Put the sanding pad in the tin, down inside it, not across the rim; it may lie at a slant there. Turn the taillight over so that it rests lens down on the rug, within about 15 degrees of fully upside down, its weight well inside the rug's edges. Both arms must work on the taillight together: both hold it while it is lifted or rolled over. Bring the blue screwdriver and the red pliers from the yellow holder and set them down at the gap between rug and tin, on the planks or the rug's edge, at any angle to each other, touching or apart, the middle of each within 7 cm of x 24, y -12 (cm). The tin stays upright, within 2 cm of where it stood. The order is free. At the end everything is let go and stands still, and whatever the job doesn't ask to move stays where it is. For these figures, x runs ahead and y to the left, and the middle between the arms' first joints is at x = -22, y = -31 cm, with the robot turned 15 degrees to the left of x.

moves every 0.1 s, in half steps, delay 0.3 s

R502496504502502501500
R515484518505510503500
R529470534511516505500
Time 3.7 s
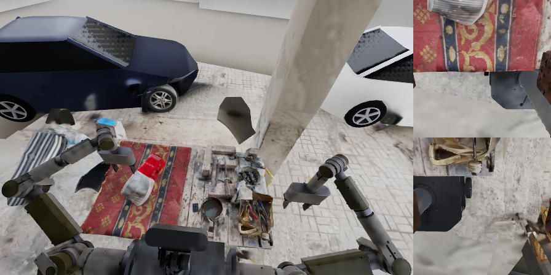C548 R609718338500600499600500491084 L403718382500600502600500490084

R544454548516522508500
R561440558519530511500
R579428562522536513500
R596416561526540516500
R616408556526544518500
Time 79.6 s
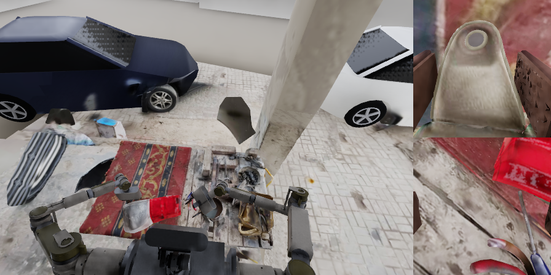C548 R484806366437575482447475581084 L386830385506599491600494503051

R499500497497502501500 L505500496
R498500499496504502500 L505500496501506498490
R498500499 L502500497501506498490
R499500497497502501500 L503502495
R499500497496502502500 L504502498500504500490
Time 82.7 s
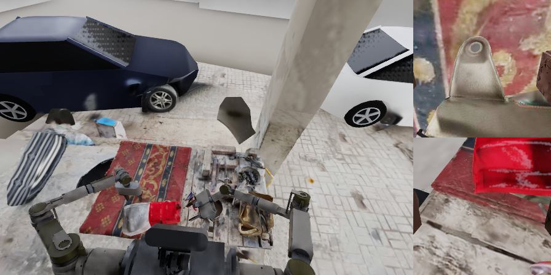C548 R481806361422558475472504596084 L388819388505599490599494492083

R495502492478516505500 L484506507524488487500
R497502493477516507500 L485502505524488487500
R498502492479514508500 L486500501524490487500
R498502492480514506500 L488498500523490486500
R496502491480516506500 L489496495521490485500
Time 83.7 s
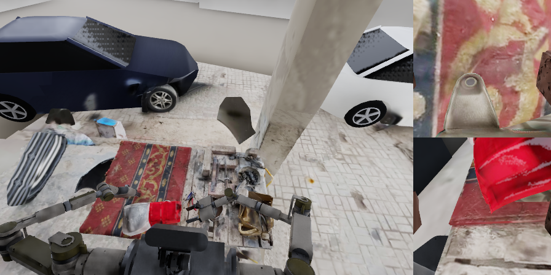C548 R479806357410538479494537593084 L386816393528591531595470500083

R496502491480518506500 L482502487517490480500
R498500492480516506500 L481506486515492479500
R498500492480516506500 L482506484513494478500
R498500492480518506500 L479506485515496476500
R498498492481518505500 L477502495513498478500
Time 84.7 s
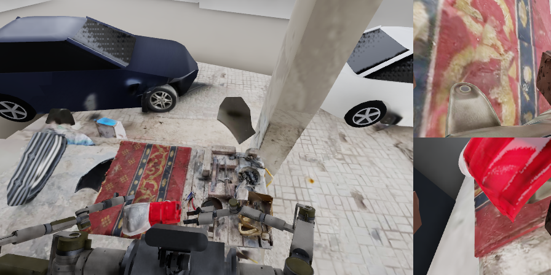C548 R478806354403524496513566574084 L381814389556560557576435494083

R498500492478516505500 L490500485504514474500
R498502492478514505500 L490502485502518478500
R498504492476514504500 L493500484499518478500
R498504492476512504500 L493500484498520480500
R498506492476510504500 L493500484498522480500
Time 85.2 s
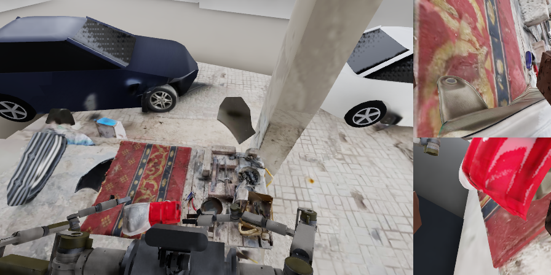C548 R477805352402520506520580557084 L378813385575542551558420482083

R497508493475510506500 L492502486495522481500
R494510494477510507500 L491502488494522482500
R493512496477510507500 L491500488494524487500
R493514496474508508500 L491502488491526488500
R494516499476508509500 L490502489490524489500
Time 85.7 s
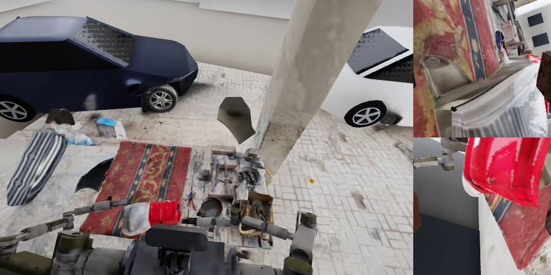C548 R476807351402517512520591536084 L376812380590528534537411474083

R493514500479506508500 L493504489492522490500
R493510500485504505500 L495504492494516494500
R496508502490504505500 L499506495493512496500
R496508502490504505500 L499506490493510496500
R495510504490502505500 L499506490495510497500
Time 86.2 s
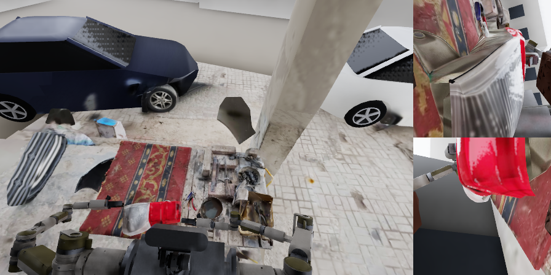C548 R475810350402514515516597517084 L373812377597521514524406474083

R496508502492502505500 L498504492495510497500
R496506502492504505500 L499504495495508497500
R498504503493502503500 L500504493494506499500
R498504503496502502500 L500504493496506500500
R499504502496502502500 L500502493497506498500
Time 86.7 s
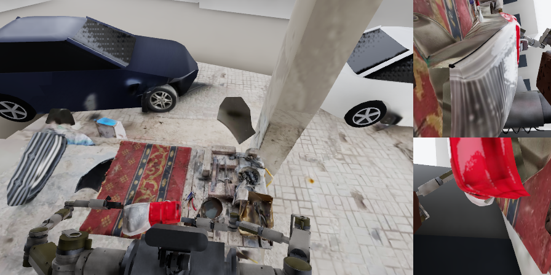C548 R474812351402510517511599507084 L372813374598517502518404476083

R499504502 L501502494
R499502502496500502500 L501504494496502500500
R499502502 L499502495
R499502502499502502500 L500502496498504499500
R499502502496502502500 L499502495
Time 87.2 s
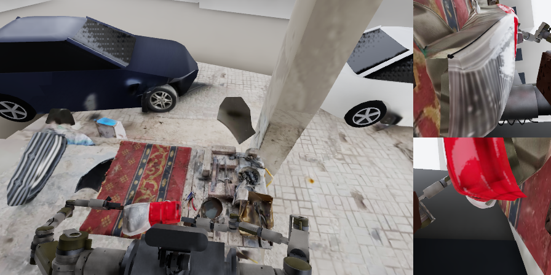C548 R473813352402508517509599504084 L372813373599516498516404478083

R499502502 L500504496496502500500
R499502502 L500502496496504500500
R499502502499502502500 L500502496
R501502503496502502500 L500502496498502499500
R499504502 L499502495497502498500
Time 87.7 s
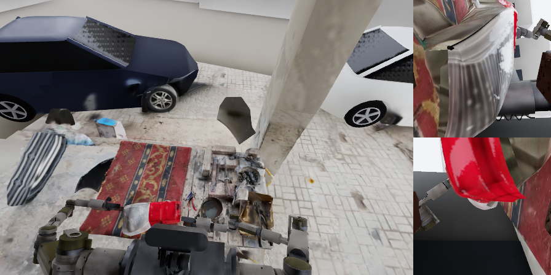C548 R473813352402507518508600502084 L372814371599516494514403480083

R499502502496500502500 L500502496496504500500
R499502502 L500502496
L500502496
hold
hold
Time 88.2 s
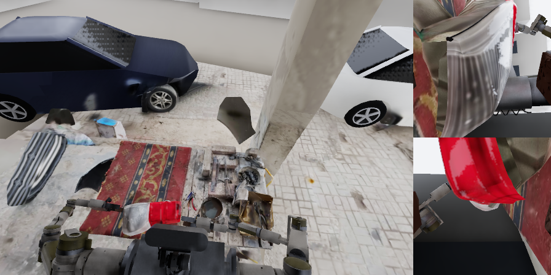C548 R473814353402506519506600500084 L372814370599515492513403481083

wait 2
L515508502
L548522501500502504500
L572528497501504505500
L561516492501502503500
L528504496
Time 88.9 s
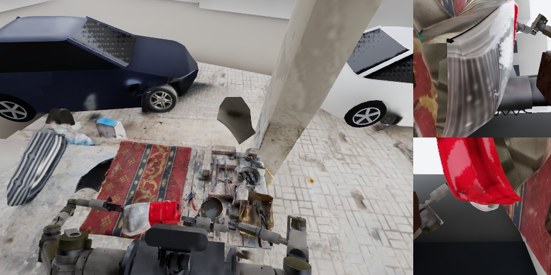C548 R473814353402506519506600499084 L375815370598516491514403481083

L505500499
hold
hold
hold
hold
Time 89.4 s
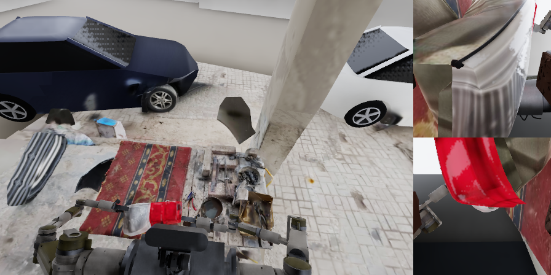C548 R473814353402506519506600499084 L384819370598518490516403480083

R475504506501502503500
R431506517501502510500
R418502516502500513500
R454500507
R487500499
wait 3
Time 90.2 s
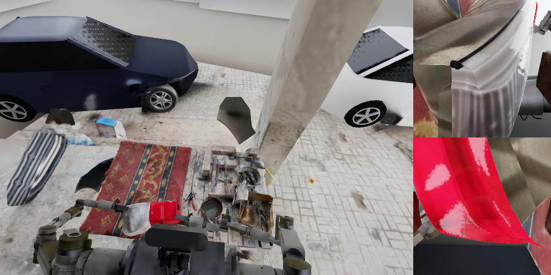C548 R461815356402500520500600500084 L384819370598519491517403481083

R500500500501500498495 L500498500501500498495
R500500500501500498495 L500494500500500496495
R500498500500500500490 L500494500499500495490
R500500500500500500495 L500496500499502495490
R500502500500500500490 L500496500500502496490
R500500500500500500495 L502496501500500496490
R499498502500500500490 L502494501499500495490
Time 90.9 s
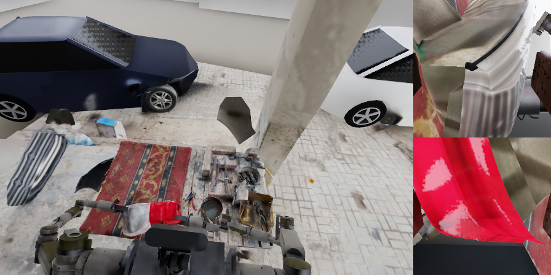C548 R462815356402501520501600501081 L383818369598516490514403482074

R499500502500500500495 L502494501499500495490
R498500499500500500490 L503494499501500494495
R498498499500500500495 L501496498500500496495
R498498499500500500490 L500498500498500499495
R498500499500500500495 L502498501500500500505
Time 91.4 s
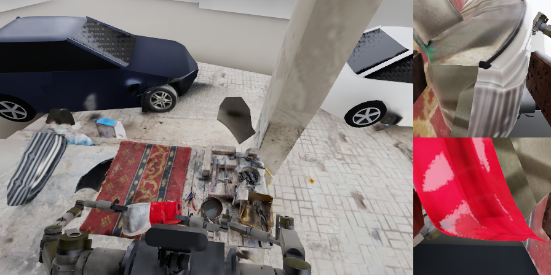C548 R462816356402500520500600500080 L383818369599513490511402482068

R498500499501500498495
R498500499501500498495
R498498499500500500505
hold
hold
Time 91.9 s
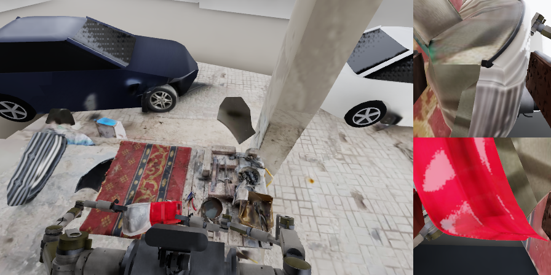C548 R462816356402500520501600500079 L383817369599512490510402482068

R500492500505500499500 L503490499507500497500
R500484500511498497500 L503482499512500496500
R498476499518498497500 L501474498516500496500
R497470501524500496500 L500470500522500495500
R498478499516500496500 L498476499516500496500
R498478499521498496500 L501478498521500496500
R498472499531498495500 L501472498529500494500
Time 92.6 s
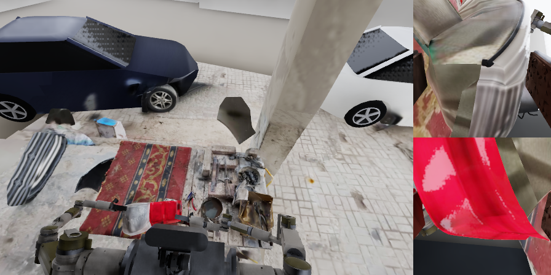C548 R462813356402501520503599510079 L383814369599511492508404472068

R500478500521500496500 L501478498521500496500
R500480500523500497500 L501478498522498495500
R498476499534498495500 L501474498533498492500
R498476499536498494500 L500474496535500493500
R501476498536498494500 L502476497535500493500
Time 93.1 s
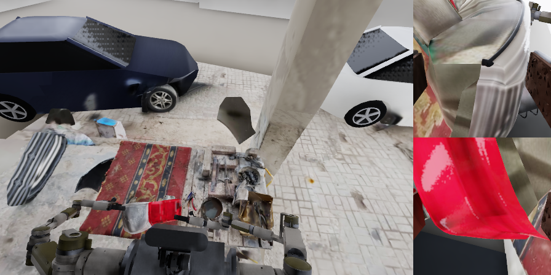C548 R462807356402500519507594534079 L383808370599509495505414449068

R501480498536498494500 L502478497536498494500
R500480500536498494500 L503478495536498494500
R500480500536498494500 L501478494535498493500
R501480498536498494500 L503478495535498493500
R501482498536498494500 L503480495536498494500
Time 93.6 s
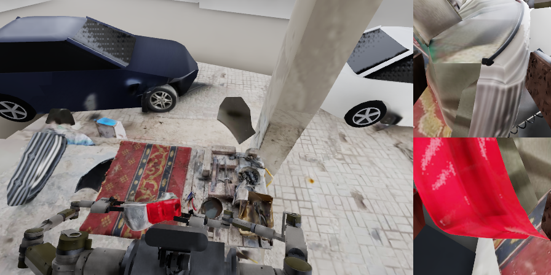C548 R463802356402500517510579561079 L383802369600505498502433426068

R501484498536498494500 L503482495536500494500
R501484498535498496500 L503484495535500493500
R501488498535498496500 L503486495535498493500
R501492498536498494500 L504490493536498494500
R501492498538498495500 L502492492536498494500
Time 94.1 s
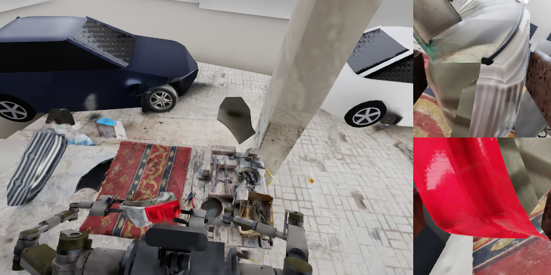C548 R463798356401500515513553584079 L383797368600500500500463407067

R501494498537498497500 L504494493536498494500
R501496498535498496500 L504494493535498496500
R501496498536498494500 L503496495535500496500
R501496498538498495500 L503496495535500496500
R501496498537498497500 L503496495536498494500
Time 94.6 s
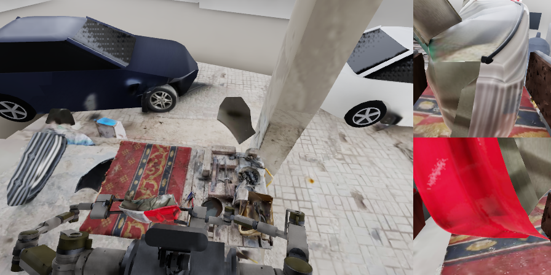C548 R464796356401499513513521597079 L384795367600495501501497400067

R500496500535498496500 L504496493536498494500
R500498500535498496500 L506498494535500496500
R501500498537498497500 L503498495535500496500
R499504497537498497500 L503502495536498494500
R499506497535498496500 L505506496536498494500
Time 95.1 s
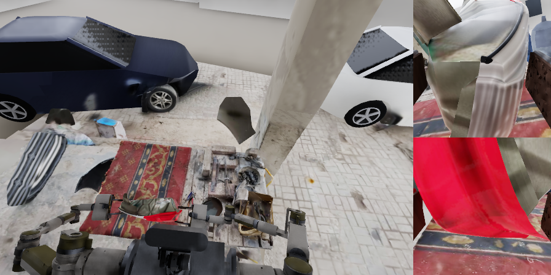C548 R465796356401500511511486598078 L385794365600491499502531405067

R501510498535498496500 L505510496535500496500
R499512497537498497500 L505514496535500496500
R498514499537500497500 L505516496535500496500
R498514499537500497500 L505516496535498496500
R499516497537498497500 L504516498535498496500
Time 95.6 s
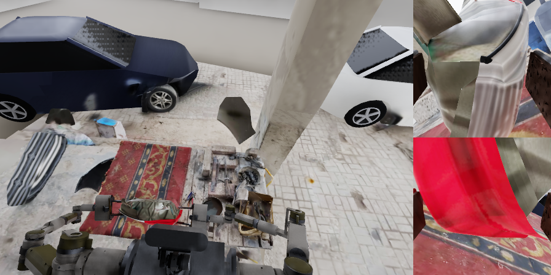C548 R466798356400500509508450586078 L385796364599488496504564423067

R499516497537498497500 L502516497537500497500
R497518498535500496500 L504518498537500497500
R497518498535500496500 L504520498537500497500
R499520497535500496500 L503522499533502499500
R499520497530500497500 L503520499531502500500
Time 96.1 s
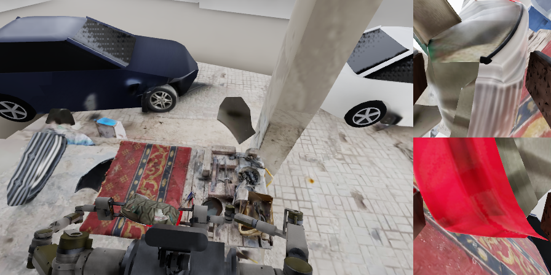C548 R466803356400501508505423563078 L385800363599488492507586450067

R497514498522500499505 L503514499523500500500
R497512498520500498500 L502514501520500502500
R497512498520500498500 L500516500520502502500
R498512499518500497500 L500514500520502502500
R497510501513500498500 L502510501515500502500
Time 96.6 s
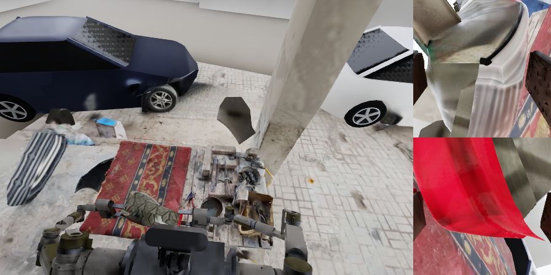C548 R466808355400502508502409541077 L386804363599490488506596474067

R497508501510500499500 L500508500512500503500
R497508498513500498500 L498510499514502504500
R497506498513500498500 L500510500512502503500
R498508499510500499500 L500510500511502502500
R498506499509500501500 L501510498511502502500
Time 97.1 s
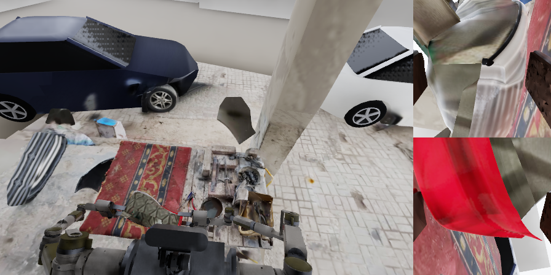C548 R466811355400503508500404529077 L385807363599494486504599487067

R497504498507500500500 L500506500508500502500
R496504500 L500504500506500501500
R497502501505500499500 L500504500506502501500
R498504499507500500500 L500506500508502502500
R498504499 L500506500506500501500
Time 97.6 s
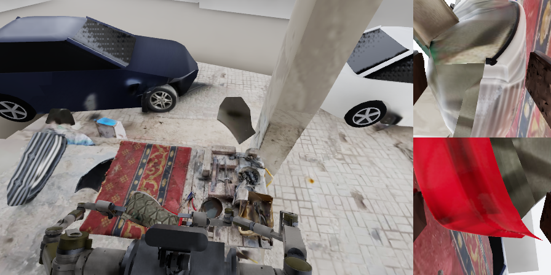C548 R466813355400503509499402521077 L385809363599498485502600496067

R498504499503500499500 L500504500506500501500
R497502498505500499500 L500504500506500501500
R497502498 L500504500505500503500
R497502501504500500500 L500504500505502503500
R497500501504500500505
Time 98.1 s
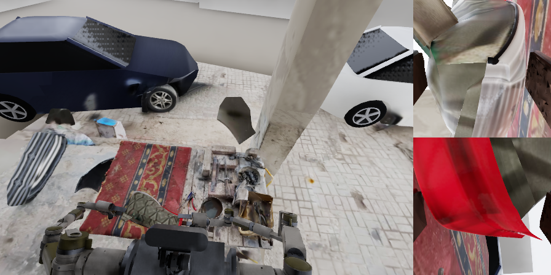C548 R466815355400503509498401516076 L385811363599500484500600501067

R497500498 L500504500504500500500
R498502499504498500500 L500506500506500501500
R498504499505498499500 L500506500
R497504501 L500504500506502501500
R497502501504500500500 L500504500506502501500
